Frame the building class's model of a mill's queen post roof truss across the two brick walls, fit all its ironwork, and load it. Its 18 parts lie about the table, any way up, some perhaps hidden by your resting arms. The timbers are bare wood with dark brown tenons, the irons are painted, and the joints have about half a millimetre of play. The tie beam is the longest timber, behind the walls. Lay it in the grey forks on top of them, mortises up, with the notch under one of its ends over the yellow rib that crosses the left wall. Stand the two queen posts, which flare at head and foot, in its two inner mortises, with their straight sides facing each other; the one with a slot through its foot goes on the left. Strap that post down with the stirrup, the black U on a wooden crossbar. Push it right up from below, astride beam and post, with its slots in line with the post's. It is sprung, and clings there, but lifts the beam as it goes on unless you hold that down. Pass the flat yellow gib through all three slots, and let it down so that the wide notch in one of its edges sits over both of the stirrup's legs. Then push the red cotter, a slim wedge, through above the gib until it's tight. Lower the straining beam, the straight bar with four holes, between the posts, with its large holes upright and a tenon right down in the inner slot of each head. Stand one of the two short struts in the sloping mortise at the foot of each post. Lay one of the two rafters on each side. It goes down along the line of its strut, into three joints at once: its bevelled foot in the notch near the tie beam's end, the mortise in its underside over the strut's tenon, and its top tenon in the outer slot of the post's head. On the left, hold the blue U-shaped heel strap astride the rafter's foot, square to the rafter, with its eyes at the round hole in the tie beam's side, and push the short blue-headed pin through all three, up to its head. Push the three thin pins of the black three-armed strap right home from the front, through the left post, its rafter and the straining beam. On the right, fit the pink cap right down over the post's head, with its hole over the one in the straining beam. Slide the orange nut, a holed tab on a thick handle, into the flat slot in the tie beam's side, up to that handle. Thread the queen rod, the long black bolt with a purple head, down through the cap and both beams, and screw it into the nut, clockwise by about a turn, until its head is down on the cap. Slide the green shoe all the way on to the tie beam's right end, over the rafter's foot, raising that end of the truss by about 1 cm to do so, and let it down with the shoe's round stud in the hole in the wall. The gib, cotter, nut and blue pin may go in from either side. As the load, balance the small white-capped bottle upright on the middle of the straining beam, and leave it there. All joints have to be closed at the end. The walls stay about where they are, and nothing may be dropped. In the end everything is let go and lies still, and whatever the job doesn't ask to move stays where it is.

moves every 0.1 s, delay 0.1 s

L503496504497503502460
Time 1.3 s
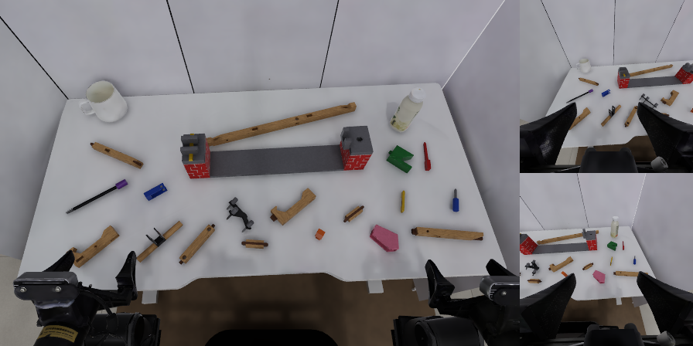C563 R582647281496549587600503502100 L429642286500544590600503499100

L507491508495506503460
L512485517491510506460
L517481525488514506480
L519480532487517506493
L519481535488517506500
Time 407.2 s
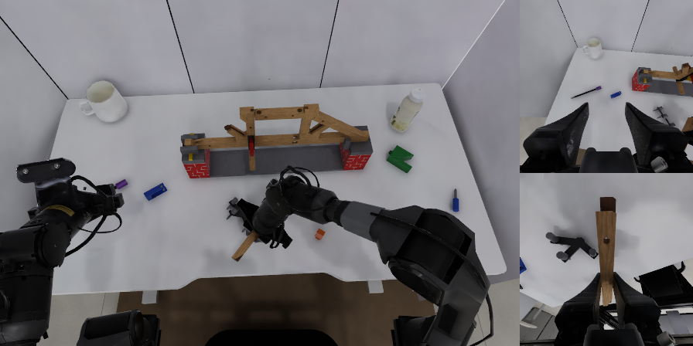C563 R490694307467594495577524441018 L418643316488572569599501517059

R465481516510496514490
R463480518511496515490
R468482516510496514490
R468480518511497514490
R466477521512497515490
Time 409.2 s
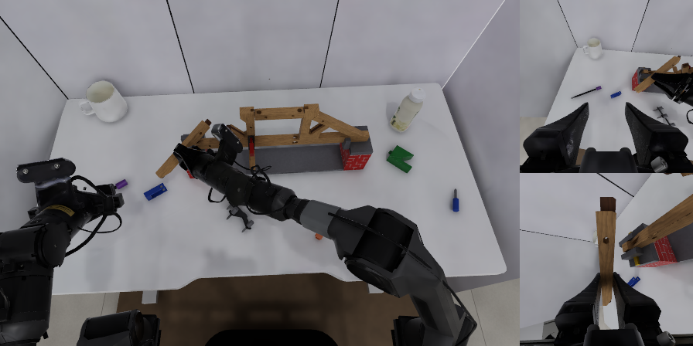C563 R450662348431537562544590496018 L418643316488572569599501517059

R509479531518518497490
R512481528517519495490
R514483524515520494490
R515485521514520494490
R514486516514520495490
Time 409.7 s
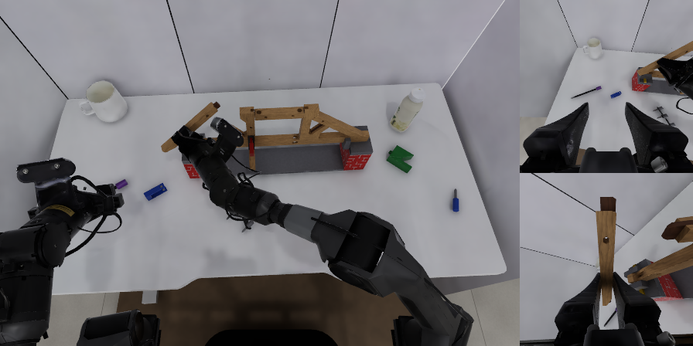C563 R454657358451524584551586504018 L418643316488572569599501517059

R512486511514520496490
R514490506513519497490
R515494503511516498490
R513495502508511499490
R510495503506507500490
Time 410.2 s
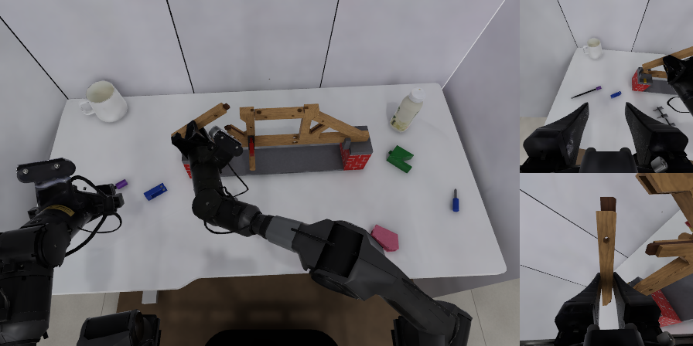C563 R459657361475513596557582504018 L418643316488572569599501517059

R507494503505503501490
R506495503505502501490
R507497502504501500490
R508497503504502500490
R507497503504502500490
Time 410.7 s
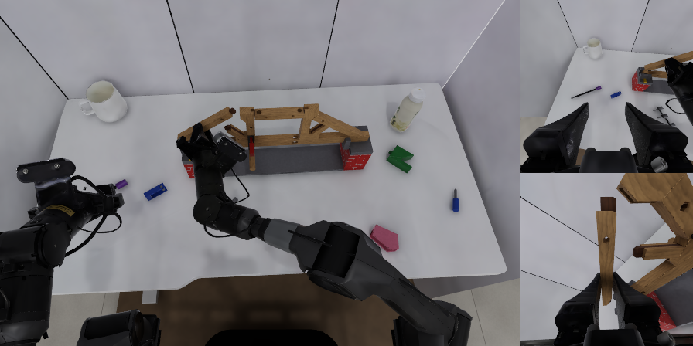C563 R462659361479510597557582504018 L418643316488572569599501517059

R505492504504501501490
R504491504503501501490
R503491503
R502491503
R502491503
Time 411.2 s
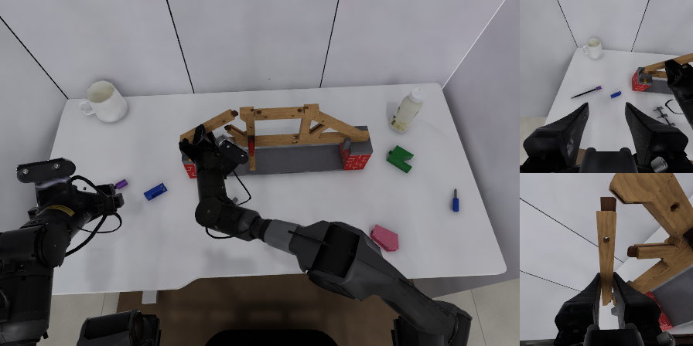C563 R463660361480509597558582504018 L418643316488572569599501517059

R502491503
R502491502
R501492502
R501494502
R501495502
R501496501
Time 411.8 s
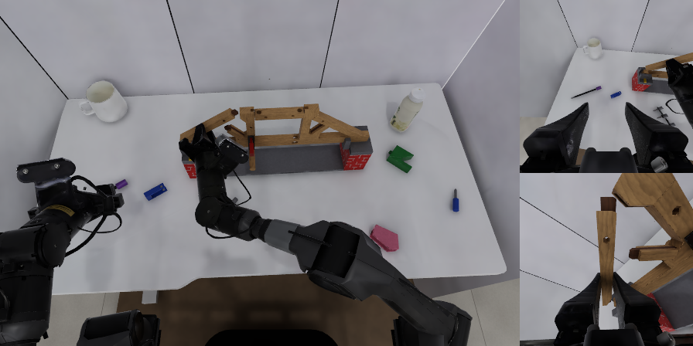C563 R463659361480508598558581505018 L418643316488572569599501517059

R501496501
R500497500
hold
hold
hold
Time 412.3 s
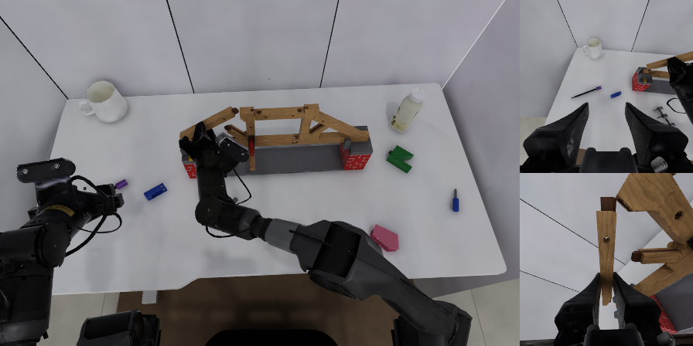C563 R464658361480507598557582506018 L418643316488572569599501517059

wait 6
R501504501
R503507501499499499490
R505509501
R506511502
R504509501
R504510502498500499490
R505511502
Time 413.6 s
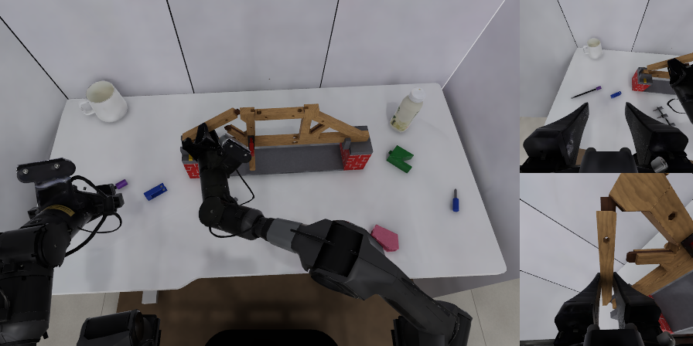C563 R465659362480507598558581506018 L418643316488572569599501517059

R504510502
R504509502
R502506501
R501505500
R501505500
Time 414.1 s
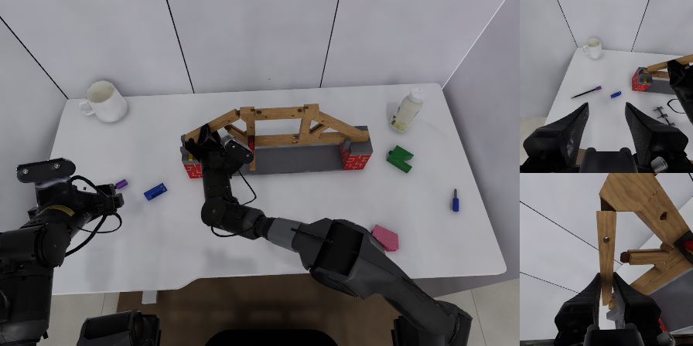C563 R466661362480508598558581505018 L418643316488572569599501517059

R501505500
R500503500
R500502500
hold
hold
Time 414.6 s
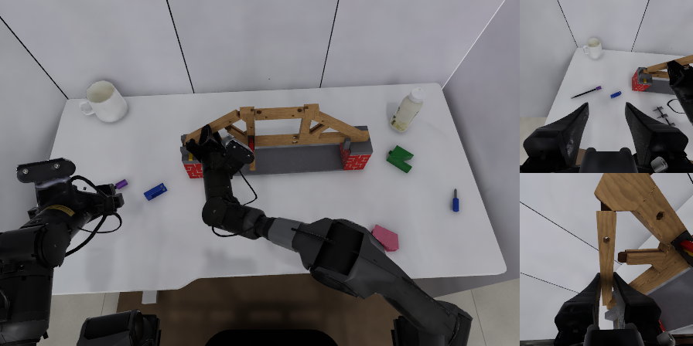C563 R466662362480509598558581505018 L418643316488572569599501517059

R501502500
R501502500
R502503500
R502503501
R502503501
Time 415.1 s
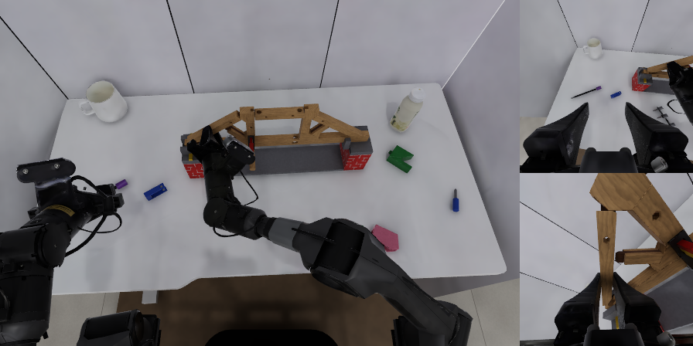C563 R467663362480509598558581504018 L418643316488572569599501517059

R502503501
R503504501
R504505500
R505507500
R505506500
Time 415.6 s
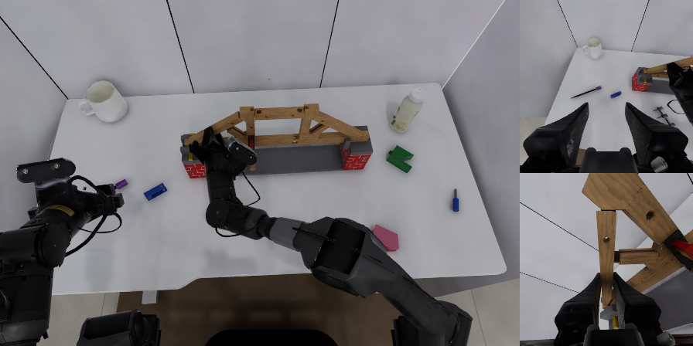C563 R468664362479509597558581505018 L418643316488572569599501517059

R504507501
R504508501499501499490
R503507501
R503506501
R502506501
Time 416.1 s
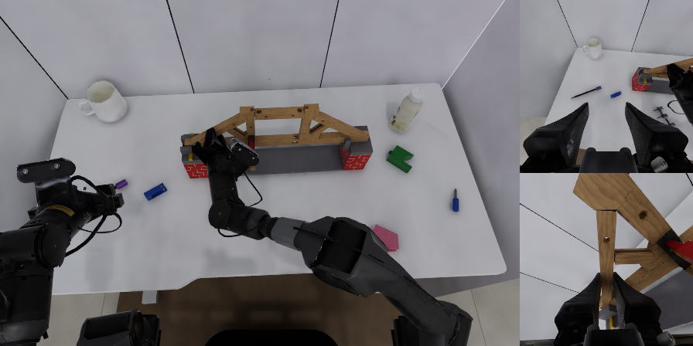C563 R468665362479509597558581505018 L418643316488572569599501517059

R502506501
R502506501
R502505501
R502505501
R502505501
R502504501
R502504500
R502503500
R501503500
R501503500
R501503500
R501503500
R501502500
R501502501
R501502501
R501502500
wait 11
R499498500500500500514
R497496499500499499513
R497496499500499499510
R495492498
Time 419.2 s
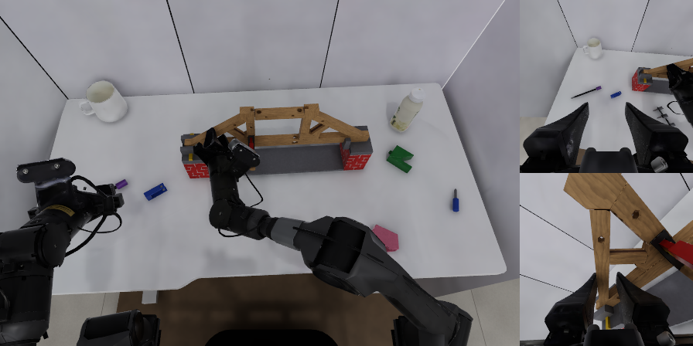C563 R469667362480510598559581503030 L418643316488572569599501517059

R497491491
R499491484
R500491478
R501491475
R506493468499499502500
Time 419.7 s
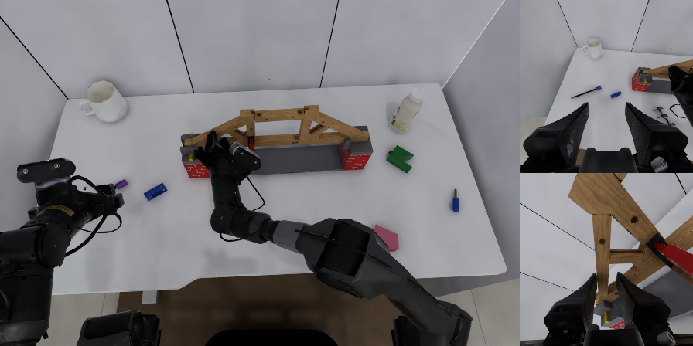C563 R471666359480511598561579503031 L418643316488572569599501517059

R511494462498498502500
R511488462499498503500
R515486467499497504470
R521488472498496503470
R523491476497495503485
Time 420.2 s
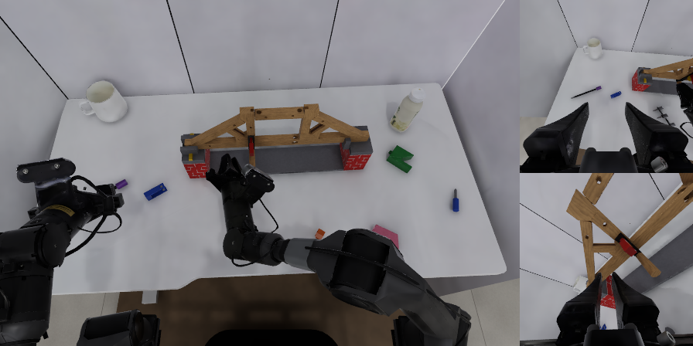C563 R478670347481516597563578499016 L418643316488572569599501517059

R520491485497495503500
R513490492498495503500
R507491495498495503500
R505491498499495503500
R502490498499495503500
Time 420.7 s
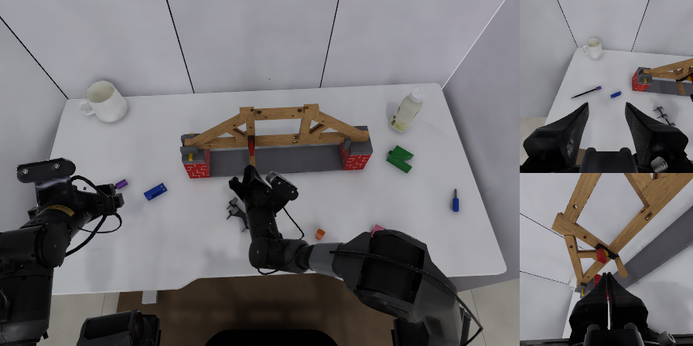C563 R490673342480524595563577494000 L418643316488572569599501517059

R497488501500495503500
R493486504501496503500
R492486506502496503500
R491486506502496503500
R491486507502496504500
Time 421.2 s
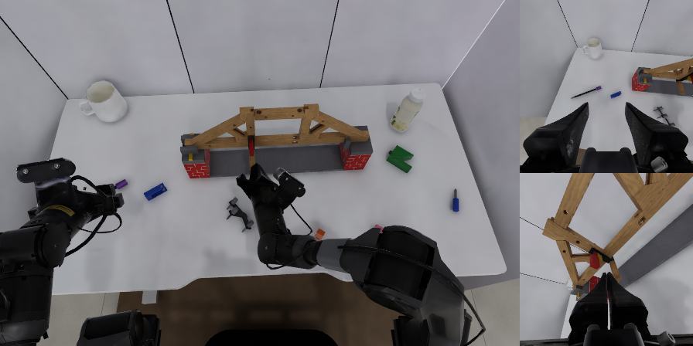C563 R494674344479526594564577493000 L418643316488572569599501517059

R490486505502496504500
R489486502502496503500
R488486500502496503500
R487486499502496503500
R488485499502497503500
